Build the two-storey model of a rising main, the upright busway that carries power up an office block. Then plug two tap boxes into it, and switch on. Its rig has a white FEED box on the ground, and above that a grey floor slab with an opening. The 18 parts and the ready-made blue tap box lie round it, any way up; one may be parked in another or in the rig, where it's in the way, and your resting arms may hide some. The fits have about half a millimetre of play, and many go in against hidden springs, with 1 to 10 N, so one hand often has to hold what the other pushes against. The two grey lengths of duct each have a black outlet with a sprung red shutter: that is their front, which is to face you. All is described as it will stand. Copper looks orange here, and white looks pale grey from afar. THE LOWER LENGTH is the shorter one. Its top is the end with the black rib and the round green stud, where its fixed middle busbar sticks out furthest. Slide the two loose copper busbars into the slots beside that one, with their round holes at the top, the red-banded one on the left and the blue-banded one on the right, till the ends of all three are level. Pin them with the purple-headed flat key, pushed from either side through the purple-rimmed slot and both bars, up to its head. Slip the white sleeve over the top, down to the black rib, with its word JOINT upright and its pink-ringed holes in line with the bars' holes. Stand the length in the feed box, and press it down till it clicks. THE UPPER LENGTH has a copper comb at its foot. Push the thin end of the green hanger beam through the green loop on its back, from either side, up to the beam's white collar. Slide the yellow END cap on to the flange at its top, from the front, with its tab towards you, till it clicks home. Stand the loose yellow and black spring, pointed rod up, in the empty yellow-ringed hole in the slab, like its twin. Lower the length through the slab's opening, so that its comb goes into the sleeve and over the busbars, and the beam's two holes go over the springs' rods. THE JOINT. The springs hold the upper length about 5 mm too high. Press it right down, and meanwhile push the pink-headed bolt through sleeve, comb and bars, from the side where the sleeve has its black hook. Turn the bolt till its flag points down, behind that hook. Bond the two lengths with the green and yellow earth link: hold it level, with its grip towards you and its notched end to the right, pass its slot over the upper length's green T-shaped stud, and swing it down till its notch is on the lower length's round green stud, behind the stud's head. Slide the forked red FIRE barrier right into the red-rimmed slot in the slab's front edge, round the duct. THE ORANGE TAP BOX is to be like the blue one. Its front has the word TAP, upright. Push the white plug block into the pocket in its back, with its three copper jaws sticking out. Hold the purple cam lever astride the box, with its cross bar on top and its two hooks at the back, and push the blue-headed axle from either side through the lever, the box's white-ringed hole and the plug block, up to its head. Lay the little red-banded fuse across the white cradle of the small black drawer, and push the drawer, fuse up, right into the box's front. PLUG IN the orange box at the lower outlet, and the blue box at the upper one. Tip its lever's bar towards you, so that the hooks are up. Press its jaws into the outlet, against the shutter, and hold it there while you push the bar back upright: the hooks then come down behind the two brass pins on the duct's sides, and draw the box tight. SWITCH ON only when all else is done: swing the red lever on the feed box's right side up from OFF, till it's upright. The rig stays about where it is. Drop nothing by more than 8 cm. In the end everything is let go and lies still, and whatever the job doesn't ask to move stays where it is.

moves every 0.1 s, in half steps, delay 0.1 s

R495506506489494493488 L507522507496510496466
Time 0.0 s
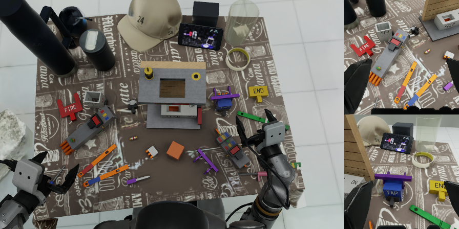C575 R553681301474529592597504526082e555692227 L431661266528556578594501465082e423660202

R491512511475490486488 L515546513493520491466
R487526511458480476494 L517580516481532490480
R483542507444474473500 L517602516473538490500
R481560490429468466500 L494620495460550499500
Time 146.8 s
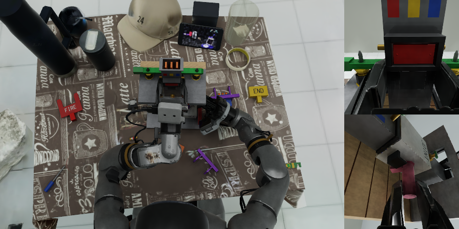C575 R510676313415461535499435424015e560670258 L498648315501486599600501499044e458677264

R494500499 L504514500
R494500499 L504514500
L502514500
L502514500
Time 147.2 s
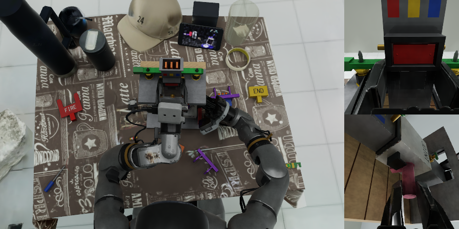C575 R510676313415461535498435424015e559670258 L498648315501486599600501499044e458677264

L502514500
R498500500480500500490 L504514502
R498500500458500498490 L504514502
R496500498444498503490 L502514500
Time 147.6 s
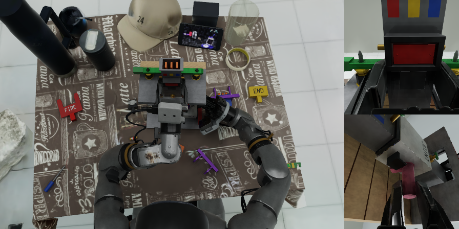C575 R510676313414464537498431427015e561669258 L497648315501486599600501499044e458677264

R496502498439498505490 L502514500
R496502498439500507490 L502514500
R496502498437500505490 L502514502
R496500500437500505490 L504514502
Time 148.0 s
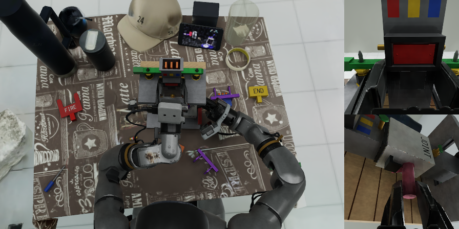C575 R510676313414478547498411455015e567664255 L497648315501486599600501499044e458677265

R498500500439498505490 L502514500
R498500500439498505490 L502514500
R498500500439500505490 L502514500
R498500498437500505490 L502514502
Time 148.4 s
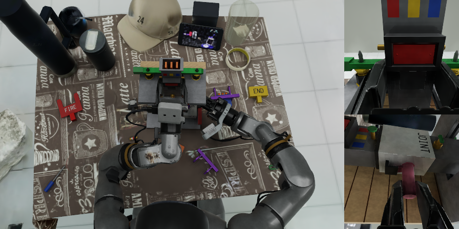C575 R510676314414496551499401490015e570659254 L497648315501486599600501499044e458677265

R498500500439500505490 L504514500
R498500500439500507490 L504514500
R498500500439502507490 L502514500
R498500500459502505490 L502514500
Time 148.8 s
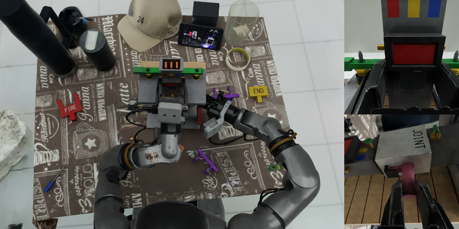C575 R509677314415514550499403525015e571656255 L497648315501486599600501499044e458677265

R500500500480502504490 L502514500
R500500502494500503490 L504514502
L504514502
L502514500
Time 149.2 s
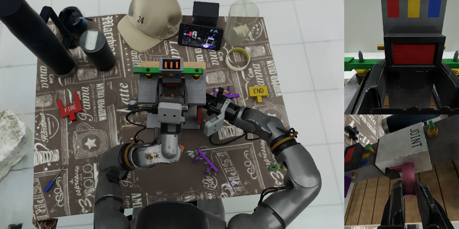C575 R509677314415519548500407537015e571654255 L497648315501486599600501499044e458677265

L502514500
L502514500
L502514502
R500500500498502502514 L502508502498500502522
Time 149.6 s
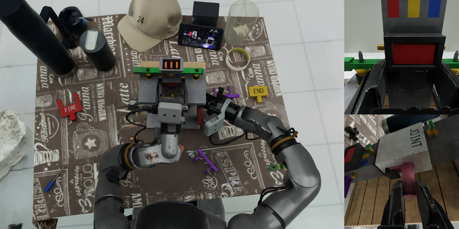C575 R509677314414519548500407538015e571654255 L497648315501486599600501499044e458677264

R500500500498502502509 L500500500500500500522
R500500500498502502505 L500498500500500500518
R502494502 L500490498
R514492497 L500490496
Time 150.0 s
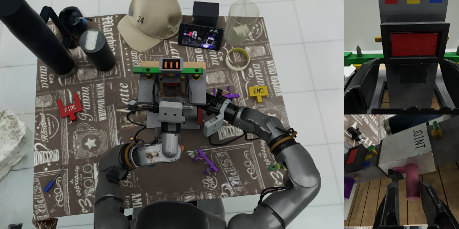C575 R509678314414520548500408539023e571654255 L497650315501489599600502499064e458677264

R529490490502502502500 L501490494
R542492484500504498526 L500494476e515518491
R548494480496504496526 L499496460e521528486
R558506477489506489514 L494494451506498499500
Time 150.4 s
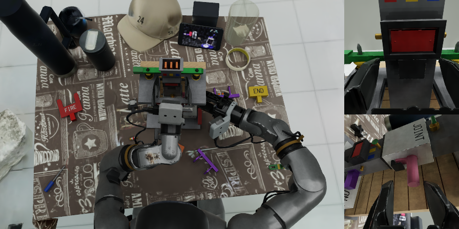C575 R515677312416522549500408540041e573653252 L498650313502489599600502498064e459678263

R570520476479510482500 L494492449508498501500
R589538468470514473500 L482490448524496502500
R602548459462516471500 L477488444538498503500e467536459
R611554451459518468500 L465480445553498511500e432528450
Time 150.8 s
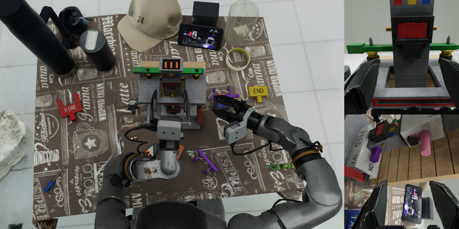C575 R529682307423539551491415552048e577647245 L495651305500483598600503501064e458683259

R611556447456518470500 L461472444563500519500
R613556442456518470500 L460470448565504534500
R616554440456518470500 L470474449561512539500
R618550434456518470500 L476484456554514551500
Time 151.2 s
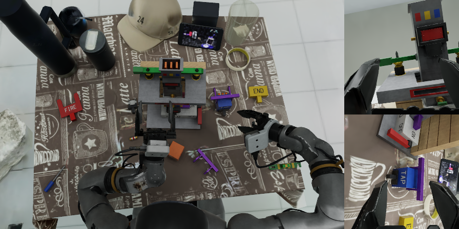C575 R545690299436562545483431571048e580643239 L488649299502455589598517506064e444684251

R619548430454518472500 L477494460549514558500
R619546424452520472500 L479510466542514572500
R619542420452520472500 L480524472537512584500e441412441
R618536416450520472500 L477544486524510592500e459410444
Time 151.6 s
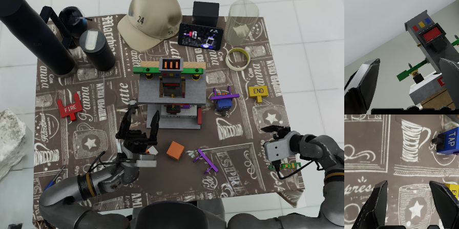C575 R567700286454585528481460590048e580641235 L481650293534438571581557511064e425668240

R616534412450522474500 L472552494518506596500
R597530418452520476500 L461564507509502601500
R581526423454520478500 L453578514501498600500
R553514448471514485500 L436590523491494602500
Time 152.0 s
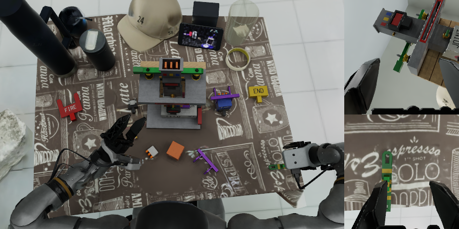C575 R584706272469595506487490599048e580643235 L475661293567465565534593516064e420653232

R531506469485510491500 L425594528485490601500
R515502485494504495500 L407598530479484601500
R513502487494504495500 L395598531475482598500
R513502489496504496500 L383592530472480596500
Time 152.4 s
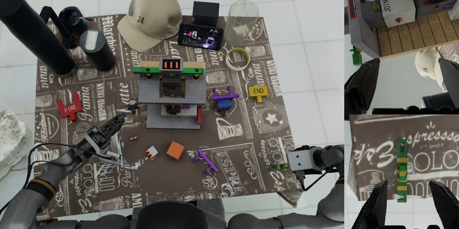C575 R588707269473596499490498599048e580643235 L462679297570516570472596506064e420644229

R513502489496504496500 L377584527470480594500
R511500491 L368576523468478592500
R509500493 L364572520464478589500
R506500495 L358564516460480587500
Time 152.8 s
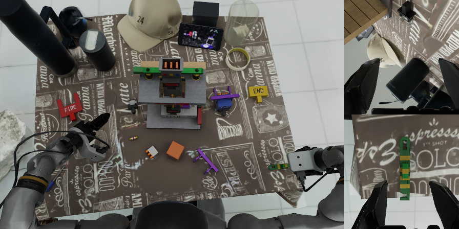C575 R588707268474596498491499600048e580643235 L442695301539563567425564484064e420645231

R504502496 L357560510454480586500
L368550499453482576500e513552555
L383544488454484566500e519542558
L421520487472490540500
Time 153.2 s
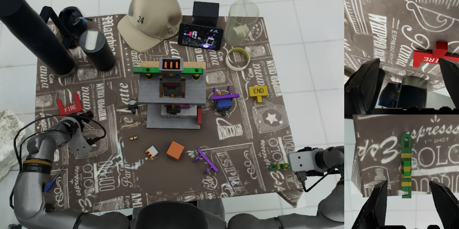C575 R589707267474597498492500600048e580643235 L422707304498588548407516467064e422653240

L453498492488494519500
L481498490495496506500
L492494497
L498494502
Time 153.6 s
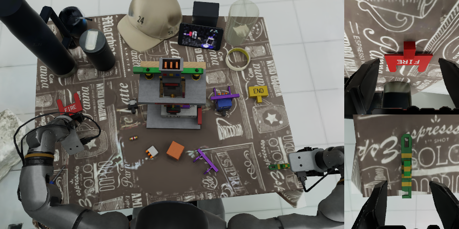C575 R589707267474597498492500600048e580643235 L414709303485590540407500463064e423656244

L496494502
L498494502
L498494500
L498496500
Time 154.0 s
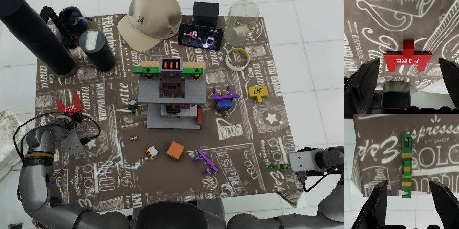C575 R589707267474597498492500600048e580643235 L414709303484590540407500463064e423656244

hold
hold
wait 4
R494516499500498500476 L497514508500500500466
R492528501500498500476 L495526514500500500466
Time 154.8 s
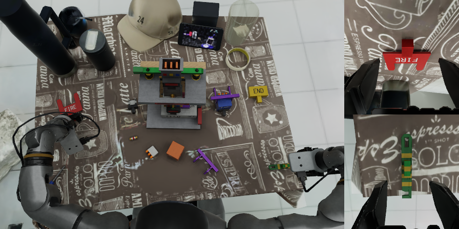C575 R589707267474597498492500600043e580643235 L414708303485590540407501463058e423656244

R490534499500498500488 L491532515500500502479
R494522499 L489524509
R496518500 L491520507
R494518501 L493518507
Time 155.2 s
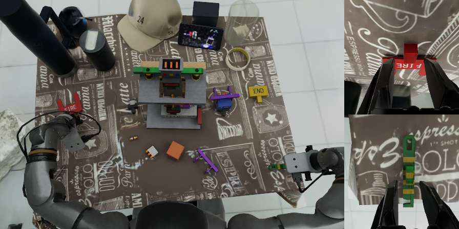C575 R588712267475597497491500600025e580645236 L413712305485590541407502462031e425658247

R494518499 L495518506
R496516500 L495516506
R496514500 L497516506
R496510502 L497512506
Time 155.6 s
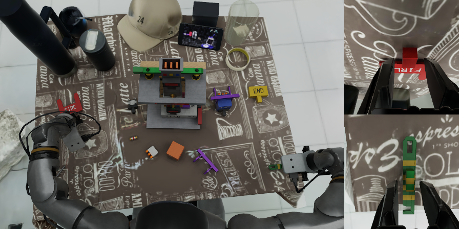C575 R587715267474597497490500600025e580646237 L412715306485590541408502462031e426659248

R498510500 L498512504
R498512500 L498512504
R496508500 L498510504
R498504500 L500506502
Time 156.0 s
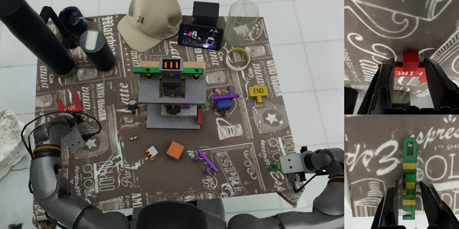C575 R586717267474597497490500600025e580647237 L412717307485590541408502462031e427660249

R502500500500502498475 L500504500500502504469
R500500500500500498475 L502504500500502502469
R500500500500500498490 L502504500500502502483
R502500500500500500493 L500504498498502502485
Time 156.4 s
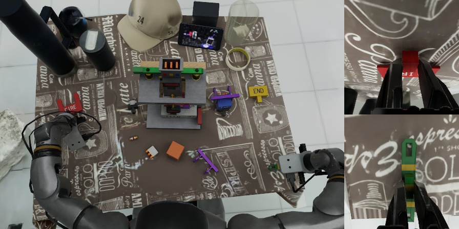C575 R586717267475597497491500600009e580647237 L412717307484590541408501462016e427660249

R502498500500500500493 L500504498498502502485
R502498500500500500493 L500504498498502502485
hold
hold
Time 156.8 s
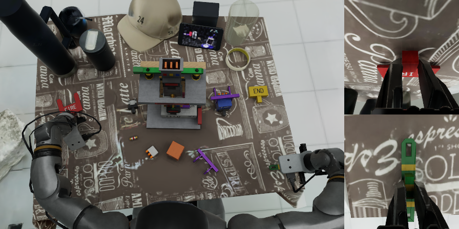C575 R587717267475597498490500600009e580647237 L412717307484590541407501462016e427660249

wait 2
R498478500 L502480498
R498456500 L502458498
R496462504 L516444499
R494484505 L530436507504496496490
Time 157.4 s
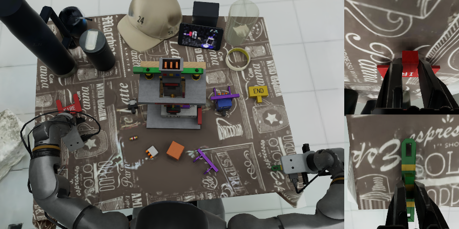C575 R587713266476597497491501600009e581645236 L412714306483591539407498463016e426659249

R495496508 L558450507504496496490
R497496508 L578462509506498495490
R497496508 L580470509506498495490
R497498508 L578480509508496495490
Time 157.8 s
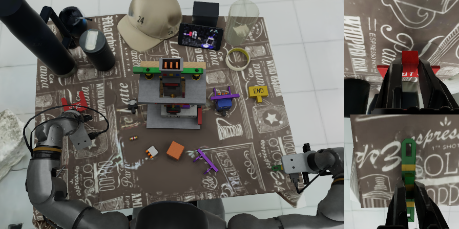C575 R587712266476597497491501600009e581644235 L421708306482591538408498462016e425658248

R497498506 L578492509506494497490
R498498504 L576500509506496495490
L555494509506496497490
L534506507506496497490
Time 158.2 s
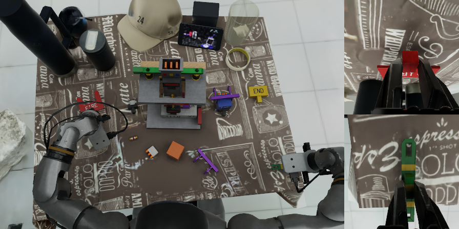C575 R587712267475597497491500600009e581644235 L433708306482590539408499461016e426661248

L522514506504496496490
L514518505
L509514507
L507508507
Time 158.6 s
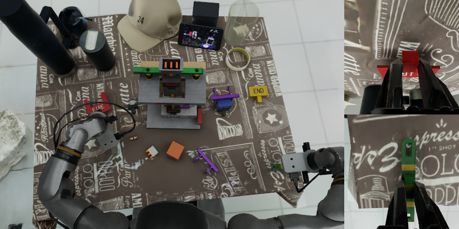C575 R586712267475597498490500600009e581644235 L438712306483591539409500459016e427664249

L503506506
L499506506
L499506506
L499506506
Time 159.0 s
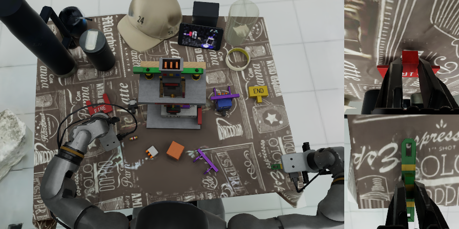C575 R586712267475597498490500600009e581644235 L439715306483590539409500459016e428666249

L499504506
L499502506
L499500506
L499498506
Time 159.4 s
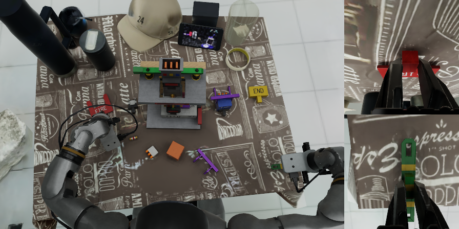C575 R586712267475597498490500600009e581644235 L439717306483590539409500459016e428666249

L500496504
L500496502502500498514
L500496502502500498514
L500496504502500500511
